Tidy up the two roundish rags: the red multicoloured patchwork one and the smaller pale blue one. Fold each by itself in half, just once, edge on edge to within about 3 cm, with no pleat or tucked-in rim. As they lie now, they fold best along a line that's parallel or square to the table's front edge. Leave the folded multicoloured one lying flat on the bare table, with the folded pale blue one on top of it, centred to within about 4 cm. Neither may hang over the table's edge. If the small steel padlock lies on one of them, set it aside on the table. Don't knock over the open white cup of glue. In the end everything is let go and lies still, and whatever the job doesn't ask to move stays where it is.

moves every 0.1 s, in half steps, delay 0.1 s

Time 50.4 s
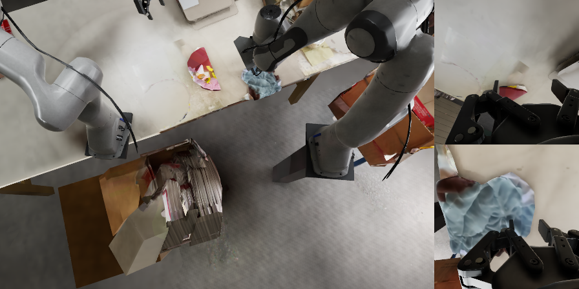C578 R544788403499600499462501592046e596635349 L437754444525593472548513586088e335663383

R506514491
R506512491
R506512491
R506512491
R506512491
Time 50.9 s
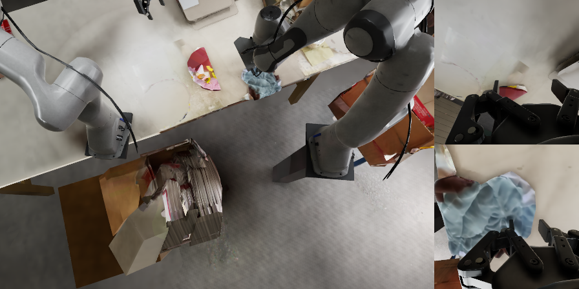C578 R544789403499600499462501592046e595635349 L437754444525593472548513586088e335663383

R506512491
R506510491
R506510491
R506510491
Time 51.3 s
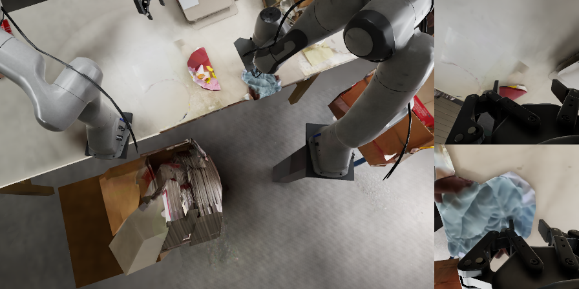C578 R544789403500600500462499593046e595635349 L437754444525593472548513586088e335663383

R506510491
R506510491
R506508491
R506508491
R506508491497502499460
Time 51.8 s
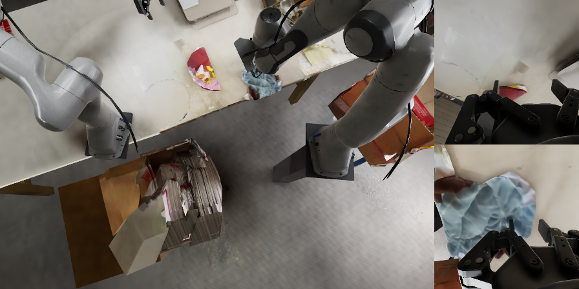C578 R544789403499600501462499593046e595635349 L437754444525593472548513586088e335663383

R506508491497502499460
R504508492497502499460
R504510495497502499467
R505512494496502498475
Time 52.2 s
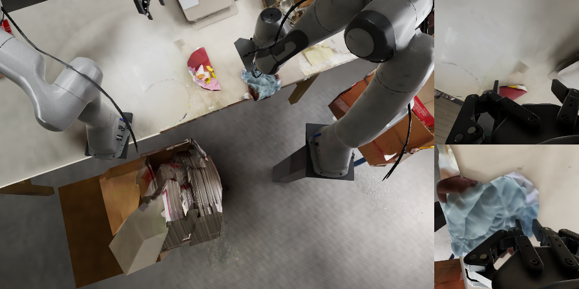C578 R544788403499600501463499593020e596635349 L437754444525593472548513586088e335663383

R506516488496500498485
R506516488495500496492
R506514488496500498492
R505514489496500498492
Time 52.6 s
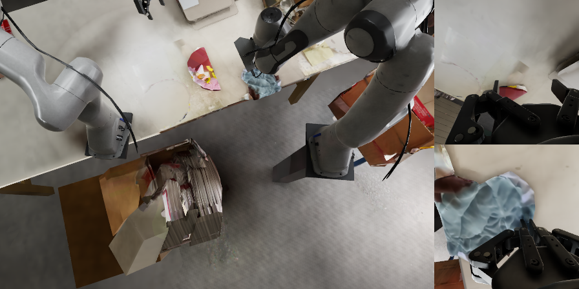C578 R544788403499600501463498593009e596635349 L437754444525593472548513586088e335663383

R505514489
R505512489
R506512491
R506512491
R506512491
R506512491
R506512491
R506512491
R506512491
R506512491
R506512491
R506512491
R506512491
R506512491
R506512491
R506512491
R506512491
R498504508
R493496525
R485490542
R478486559
R469486582
R464486598
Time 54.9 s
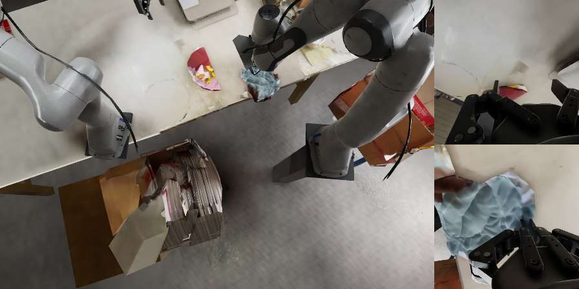C578 R543788407500600501464499593009e595636350 L437754444525593472548513586088e335663383

R468486583
R466488587
R462488589
R468488573
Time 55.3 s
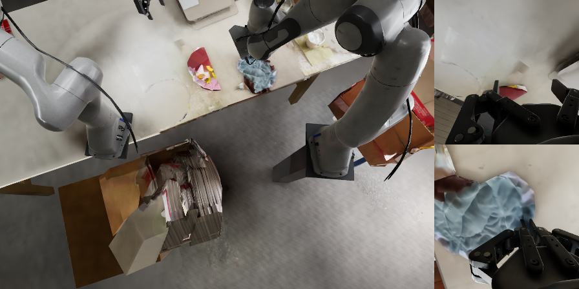C578 R539788418500600501464499593009e593640355 L437754444525593472548513586088e335663383

R467488582
R464488588
R469488575
R460488579
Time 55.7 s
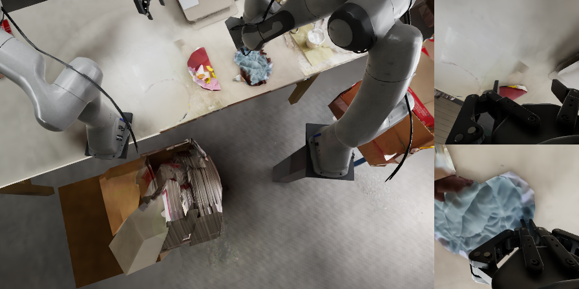C578 R535788427501600501464499593009e591644360 L437754444525593472548513586088e335663383

R452488582
R459488567
R455488551497482502492
R452488533496466501492
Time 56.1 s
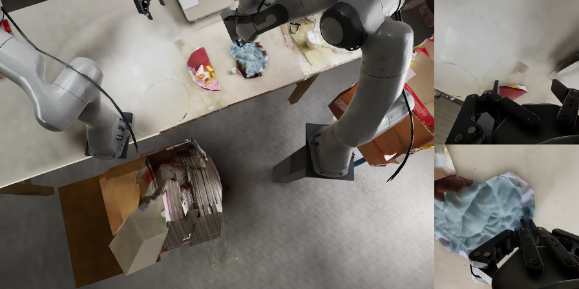C578 R530788436501600501464499593009e588648364 L437754444525593472548513586088e335663383

R444488517496452501492
R435488504498446501492
R432486493498444501492
R434486485498442501492
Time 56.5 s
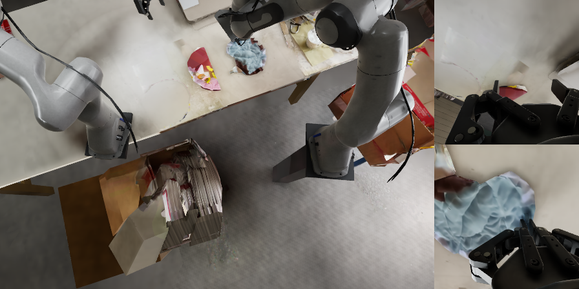C578 R524788438501600501445500583009e586651366 L437754444525593472548513586088e335663383

R436486478496442501492
R440486476496442501492
R443484471497442499492
R447484469497442499492
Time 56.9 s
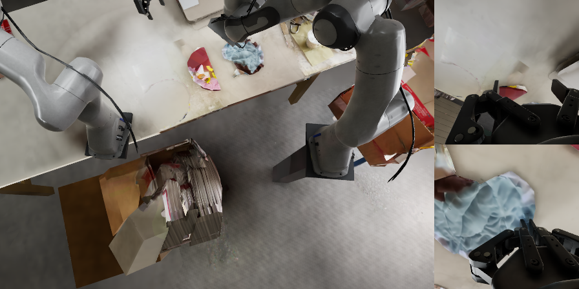C578 R517788434500600501426500568009e585653366 L437754444525593472548513586088e335663383

R451482464497442499492
R454482461497442499492
R457480459497442499492
R462480456497442499492
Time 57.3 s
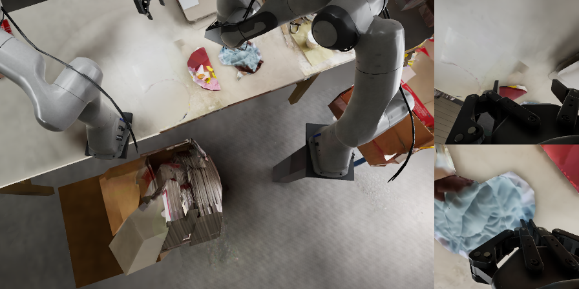C578 R510788428500600501410500545009e584653366 L437754444525593472548513586088e335663383

R470478453497442499492
R475476449499442498492
R482474447499440498492
R488472445499440498492
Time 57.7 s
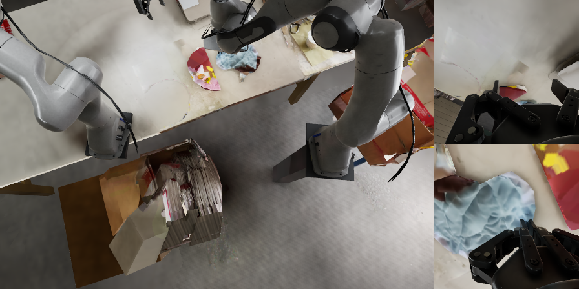C578 R503788420500600500401500514009e583653365 L437754444525593472548513586088e335663383

R496470445499444498492
R503470449500450500492
R506468457500458500492
R511468473501470502492
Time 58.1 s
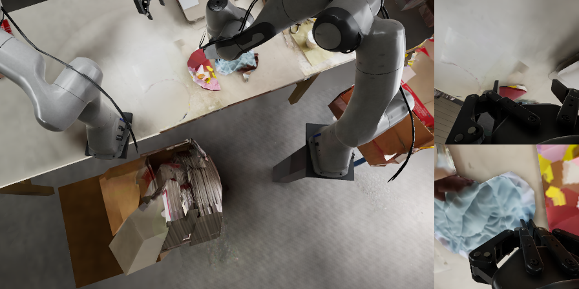C578 R501788412501600499401501489009e582652364 L437754444525593472548513586088e335663383

R511466480501476502492
R510466486501478502492
R507466485501476502492
R507464485501476502492
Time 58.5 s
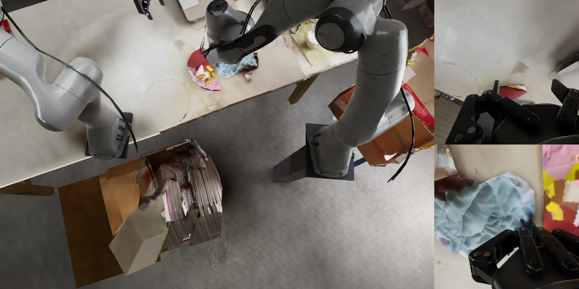C578 R501788408501600499403501478009e583651363 L437754444525593472548513586088e335663383

R506464484502476503492
R505464487502478503492
R507464493504484502492
R507464500504488502492
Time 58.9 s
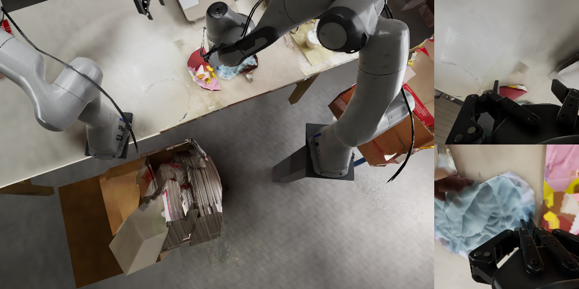C578 R501788404501600498405501469009e584650363 L437754444525593472548513586088e335663383

R505464504504492502492
R505464507502494503492
R505464507501494502492
R505464507501494502492
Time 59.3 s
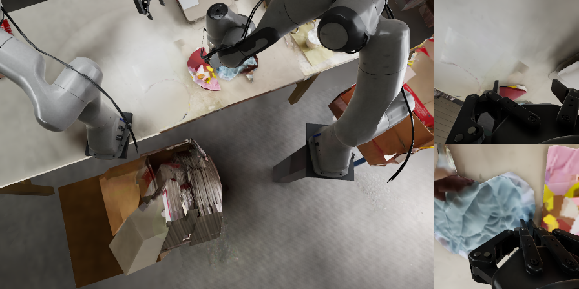C578 R501788404501600499406501467009e584650362 L437754444525593472549513586088e335663383

R505466507
R505474504
R506484501
R505494497
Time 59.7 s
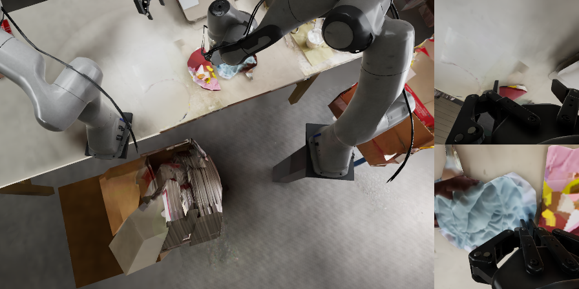C578 R501783405500600500407500464009e586648362 L437754444525593472549513586088e335663383

R502502496
R499504496
R499504498
R497504499
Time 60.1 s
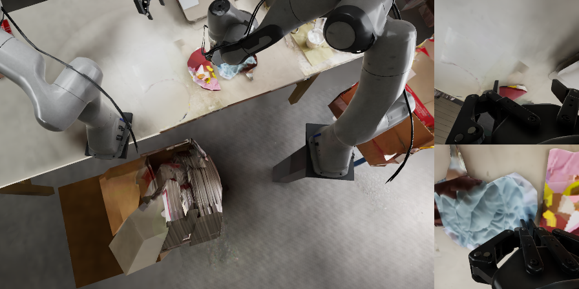C578 R502783405501600500407501464009e586647361 L437754444525593472549513586088e335663383

R496504501
R496504501
R496504501
R496504501
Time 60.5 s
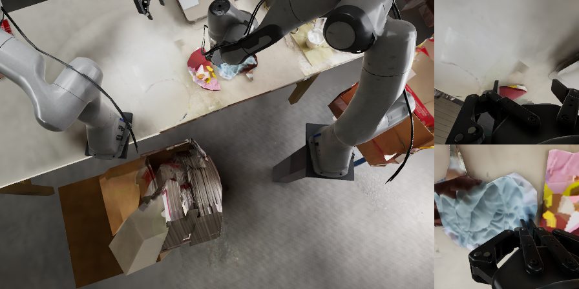C578 R502783404501600499407500464009e586647361 L437754444525593472549513586088e335663383

R496504501
R496504501
R474486498504494495492
R453470496505490489492
R429466489507490485492
R413472483508494487492
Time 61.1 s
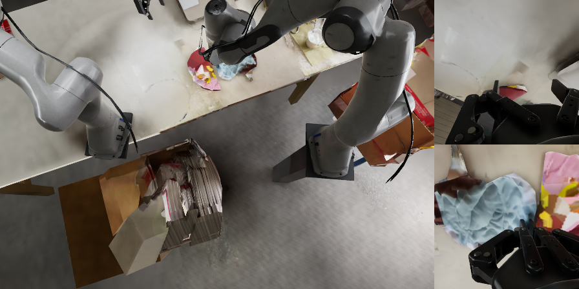C578 R500781403503600499407503462009e585647360 L437754444525593472549513586088e335663383

R407486482508496487492
R409498485511500488492
R437506500510502490492
R443514506510504490492
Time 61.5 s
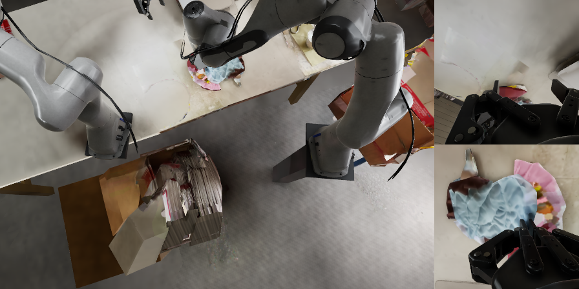C578 R487777397509600500409508459009e578651358 L437754444525593472549513586088e335663383

R449518511510504490492
R449516511512504492492
R459514514511504495492
R463512513511504495492
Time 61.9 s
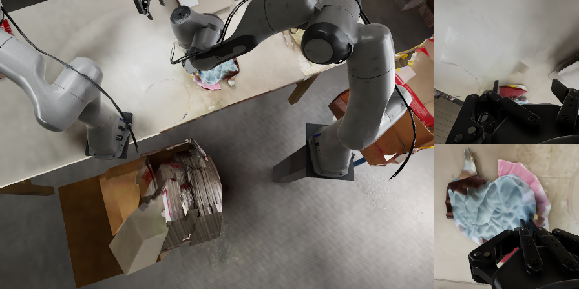C578 R480778394512599501410511459009e572656358 L437754444525593472549513586088e335663383

R467510516511504495492
R470508516511502495492
R471508515511502495492
R474508515511502495492
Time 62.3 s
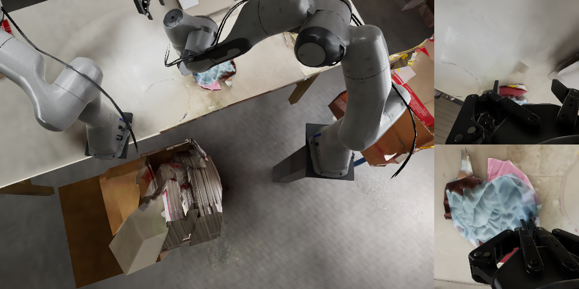C578 R476780393514599501410513459009e569659358 L437754444525593472549513586088e335663383

R474508515511504495492
R474508515512504496492
R475506517512504496492
R482504520512502496492
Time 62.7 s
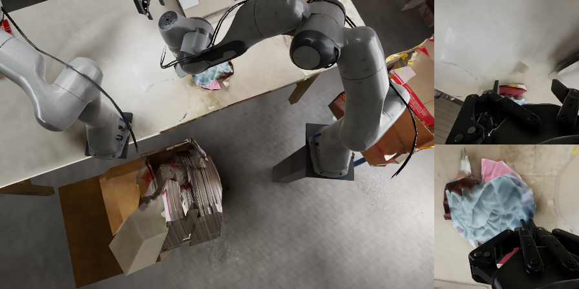C578 R473781392515599501410514459009e566662357 L437754444525593472549513586088e335663383

R488502521512502496492
R492502523510502498492
R493502522510504498492
R495500521510504498492
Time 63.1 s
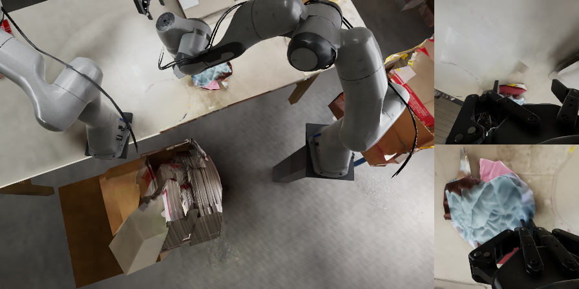C578 R472781392516599502410515459009e565663357 L437754444525593472549513586088e335663383

R495500521510502498492
R496500515509502499492
R497502509506502498492
R499502506
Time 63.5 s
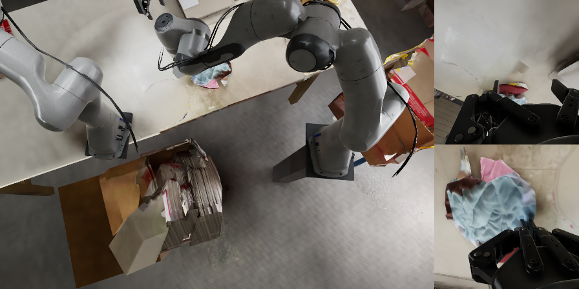C578 R472781394517598505410517460009e564664357 L437754444525593472549513586088e335663383

hold
hold
hold
hold
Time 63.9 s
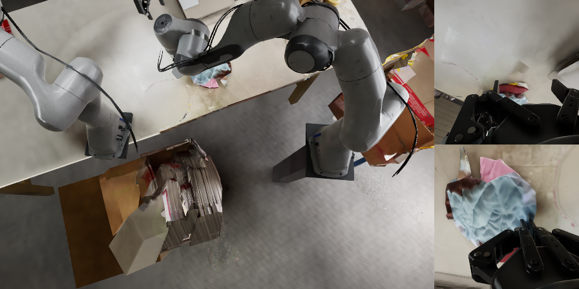C578 R471781394517598506410518461009e564665357 L437754444525593472549513586088e335663383

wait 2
R502498499498500501537 L500500500500500500492
R502498499498500501537 L500500500500500500492
R502498499498500501535 L500500500500500500494
R502498499498500501526
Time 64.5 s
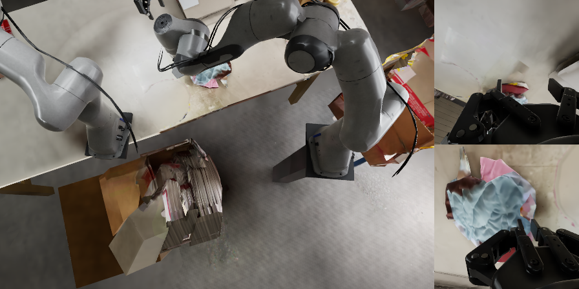C578 R471781395517598506410518461024e564665357 L437754444525593472549513586079e335663383

R502498499498500501517
R501498497498498501509
hold
R499498496
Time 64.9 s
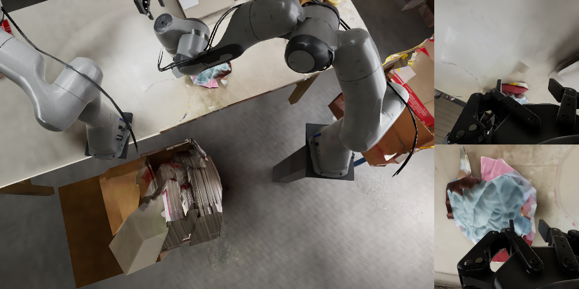C578 R472781395517598506410518461046e564665357 L437754444525593472549513586080e335663383

R499498496
R499498496
hold
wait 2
R506474501 L521508478501490497500
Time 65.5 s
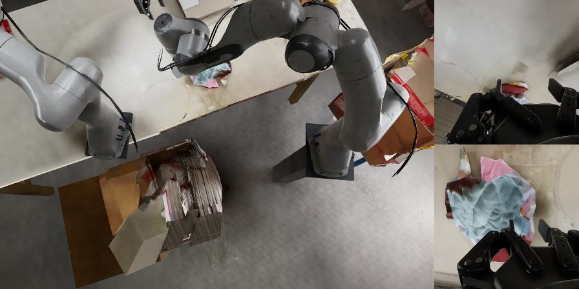C578 R471781395517598506410518461046e564664357 L437754444525593472549513586080e335663382

R510448500499502503500 L542518459504478495500
R513430501 L557524448504470492500
R545444508498502504500 L563528439506464491500
R572466513496502505500 L564528438506462491500
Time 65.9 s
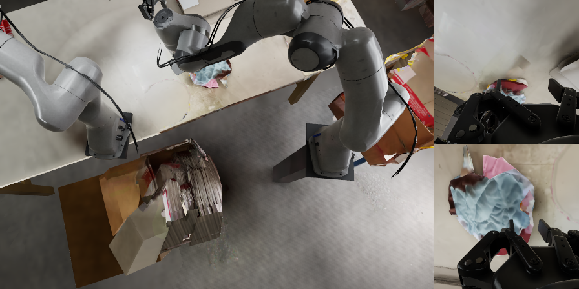C578 R471775396515599506409516461046e566661357 L443757439529592475541511590080e334663381

R593490518495502506500 L561528441506462491500
R602504521494502509500 L559528442507460493500e521454481
R607508521495502511500 L556532444505460494500e537442484
R602504517495502511500 L550536446507460495500
